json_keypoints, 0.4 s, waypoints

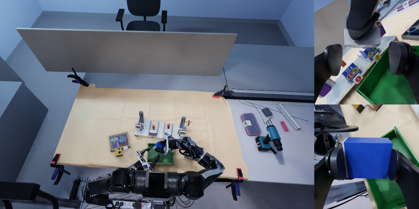R 258 2 162, 6 83 -56, 82 -36 -44, 56. L 229 23 155, 64 -75 19, -57 -62 -54, 69. Camera -143 1 1255, 55 2 -83, 5 -100 1
{"right": {"points": [251.0, -97.5, 229.6, 227.3, 15.4, 179.3, 289.4, -12.0, 145.7]}, "left": {"points": [152.8, 113.1, 132.2, 203.6, -4.5, 130.6, 254.7, 51.0, 178.7]}}

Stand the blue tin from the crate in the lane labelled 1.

{"right": {"points": [252.6, -97.3, 230.1, 231.6, 13.1, 176.9, 285.2, -9.7, 148.1]}, "left": {"points": [169.3, 94.5, 139.3, 220.3, -23.2, 138.2, 271.5, 33.2, 186.9]}}
